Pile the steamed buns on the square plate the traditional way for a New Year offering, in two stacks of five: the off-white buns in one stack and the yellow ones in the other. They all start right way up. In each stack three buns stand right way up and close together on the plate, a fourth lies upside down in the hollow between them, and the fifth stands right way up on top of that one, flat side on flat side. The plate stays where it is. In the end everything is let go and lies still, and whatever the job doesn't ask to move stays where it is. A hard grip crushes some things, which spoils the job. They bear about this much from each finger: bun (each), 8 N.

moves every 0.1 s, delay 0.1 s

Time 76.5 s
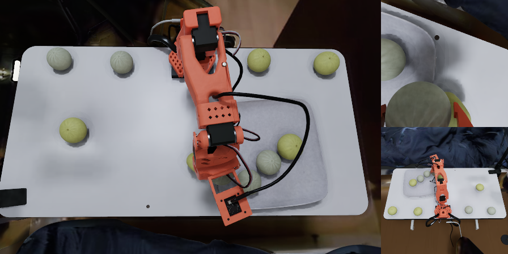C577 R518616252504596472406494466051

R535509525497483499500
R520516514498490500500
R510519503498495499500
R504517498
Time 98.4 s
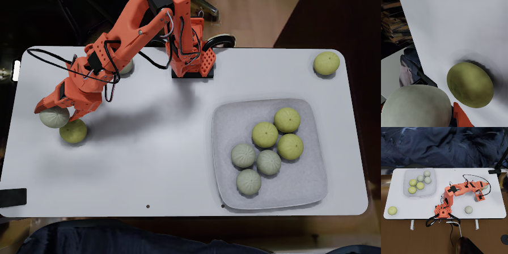C577 R440616278436567462572570502051

R527488465515463527500
R529489467514464528500
R531490470513465530500
R532491471513466531500
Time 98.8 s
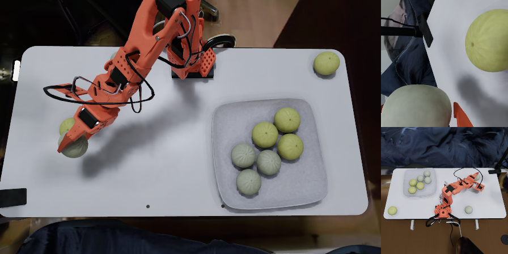C577 R451614265439555443527582550051

R535492473512466532500
R536494475510467533500
R538495477508468535500
R540498480508469535500
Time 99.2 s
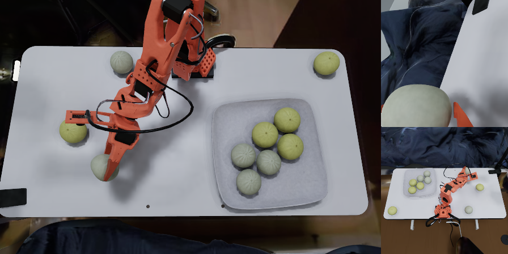C577 R465612254448539424461568562051

R542502483507471535500
R543504485505472537500
R541511489503474536500
R539517491502477534500
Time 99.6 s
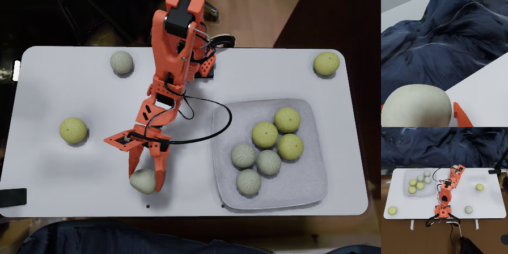C577 R481613247465523409412526540051

R527523495502485521500
R514524497500492509500
R503519499499498504500
R499515500
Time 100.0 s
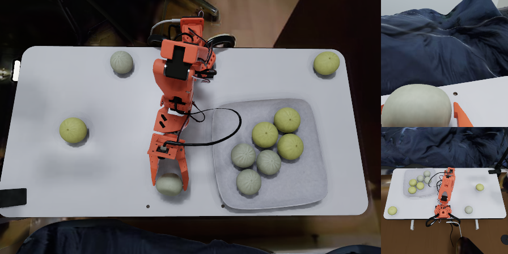C577 R490622246477518404403501524051

R499508499
R500505499
R500500499498500501520
R500498499499500501520
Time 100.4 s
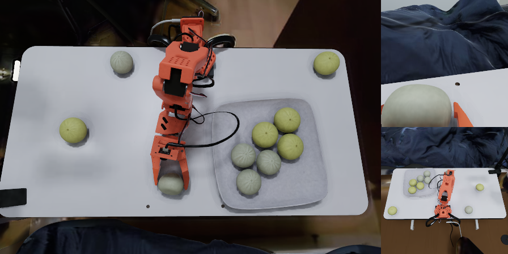C577 R490626246477517404403500523053

R500498499499500501515
hold
hold
hold
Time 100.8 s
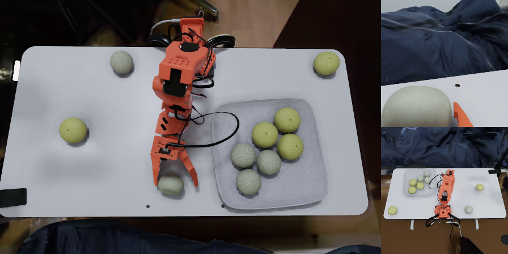C577 R490626246477517404403500523070

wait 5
R499501501501501500500
R497501501
R500491500502500499500
R503480500504499499500
R502476500514500496500
R500482501524501493500
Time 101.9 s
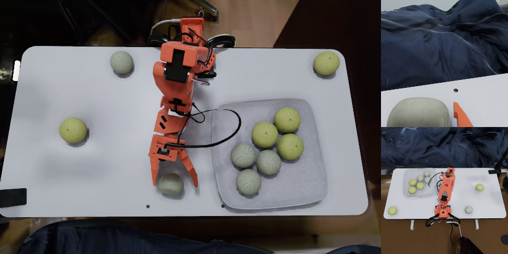C577 R490622246477524406403500524070

R501483501518500495500
R500486502522501492500
R498490502530503489500
R498490501533504488500
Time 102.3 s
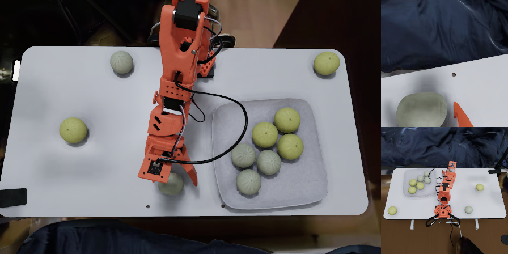C577 R490620247481560422403501525070

R499492502536503488500
R500496503536503489500
R500499504536504489500
R499500503525503492500
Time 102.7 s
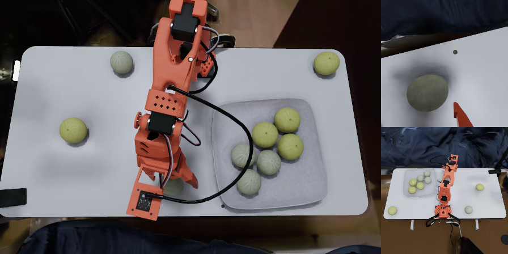C577 R490616248491592463404502528070

R499502502517503495500
R499502502509502497500
R498503501503502499500
R499502502
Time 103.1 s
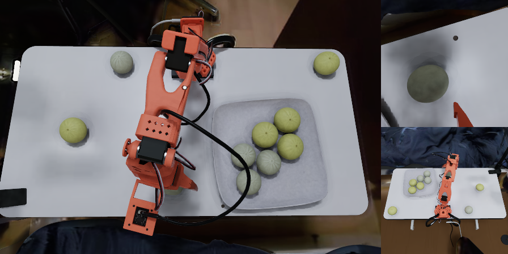C577 R490616248496598481404502530070

R499501502
R499501502
R499502502
R499501501
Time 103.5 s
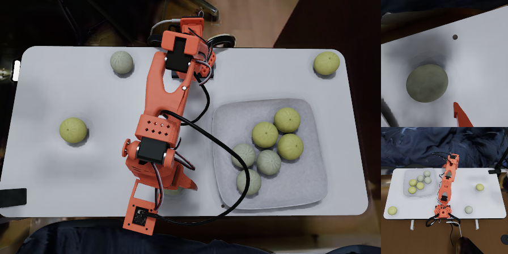C577 R490616248496598482405502530070

hold
hold
hold
R499509499500496501500
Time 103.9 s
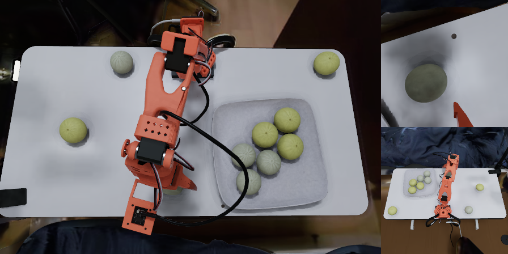C577 R490616249496598483405502531070

R498517497499492502500
R498524498500493501500
R499526499501495501500
R500520500501497500495
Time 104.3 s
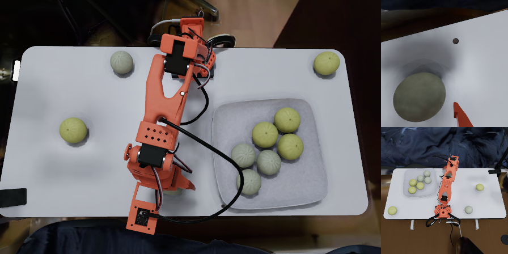C577 R489623247496598482403500525070

R500512500501499500495
R503506498500497500493
R506504498500496500493
R506502498499496500493
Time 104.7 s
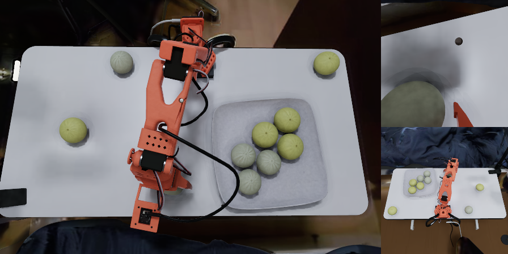C577 R489628247496599483403500524064

R505501498499497500493
R504500499500497500493
R503500498500497500493
R503500498499498500493
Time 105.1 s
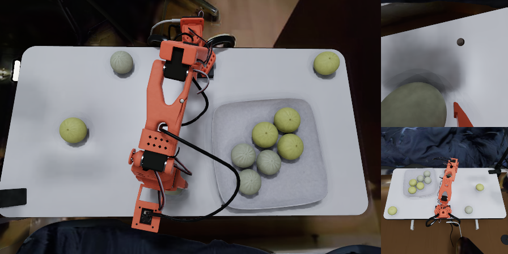C577 R490628247496598483403500524055

R503501499500498500494
hold
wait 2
R500493500500500500506
R499485499
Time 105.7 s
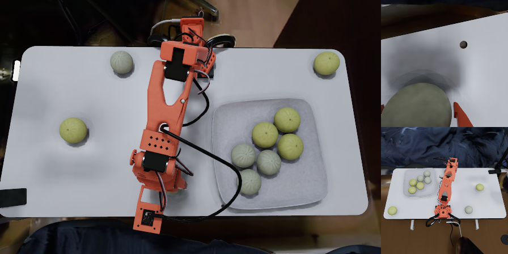C577 R490628247496598483403500522052

R511476495489495502500
R523470491478490504500
R537469493470486504500
R544472494464484503500
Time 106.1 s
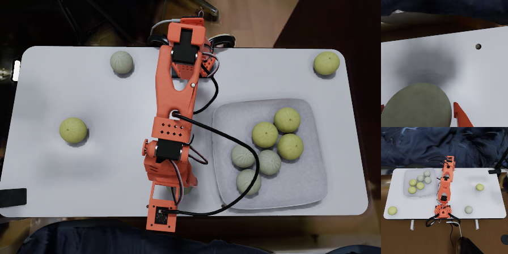C577 R497621246495594467401500513052

R549476499462482500500
R548480503463482497500
R547486507463482494500
R547490510463481492500
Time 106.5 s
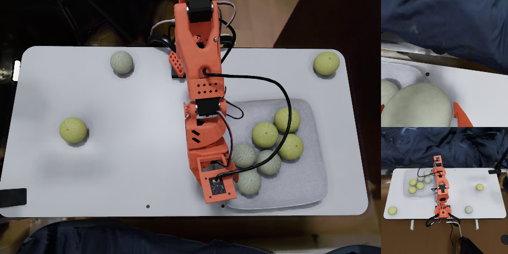C577 R516614246510565425401499486052

R542495513468483490500
R536501515475485489500
R524505512485489493500
R515503508492493495500
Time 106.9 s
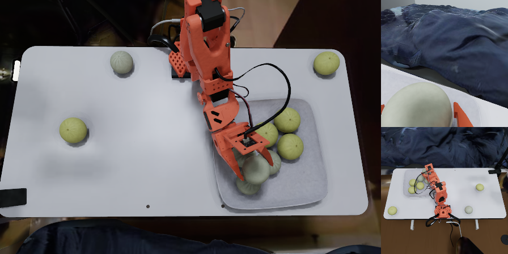C577 R532612251536524410407499463052

R507499503495497496500
R502498500498499498500
R500497499
R501496499
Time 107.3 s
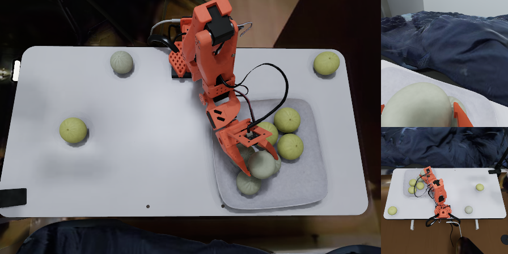C577 R535614252540519410409500459052

R501496499
R500496499
R500497499
R500498499
hold
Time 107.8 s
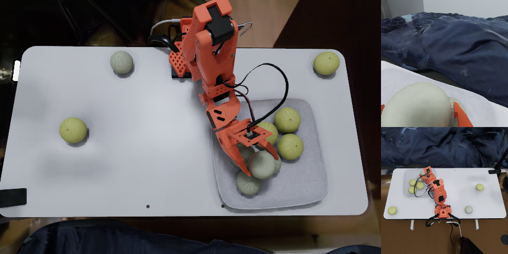C577 R535613252540518410409500459052

R500503499
R501506499499500500500
R501509499
R500510499
R498508499
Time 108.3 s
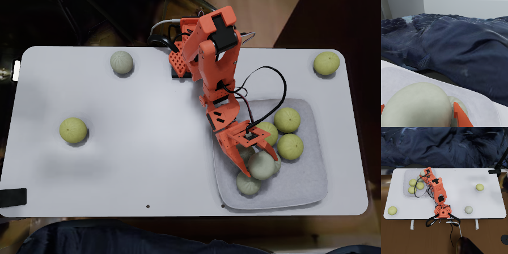C577 R535615252541517410409500459052

R496506498499501500500
R497502498499501500514
R499501499500501500508
R499501499500501500505
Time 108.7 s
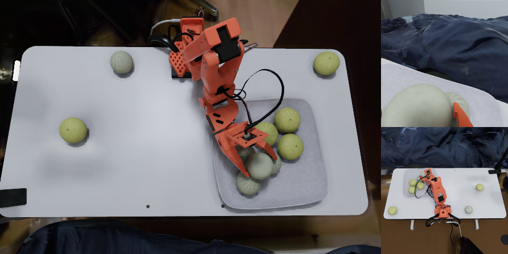C577 R535617252541516410409500459057

R498501500
hold
R498502500
hold
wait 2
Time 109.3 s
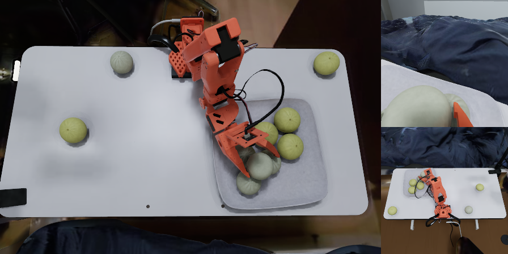C577 R535617252541515410409500459060

hold
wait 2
R498500500
R498500500501501500500
R497492499
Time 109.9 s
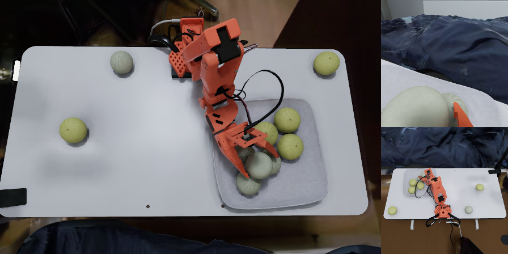C577 R535617251540515410409500459060

R497483499502502499500
R484480492508511486512
R471483486515520474512
R463489485516525470508
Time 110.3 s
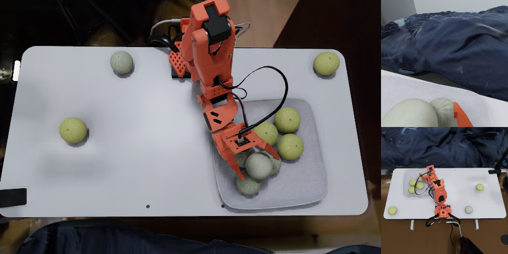C577 R530613249533522408406517471067

R462492487515526469500
R459496490514528468500
R459496492511529469500
R460498495509529469500
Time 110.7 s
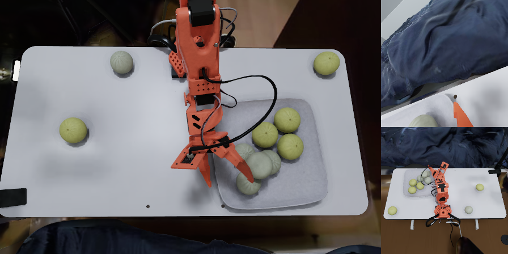C577 R514612245510537407422561516071

R459499496508530468500
R459500500506531469500
R459500502505532469500
R461501505504533469500
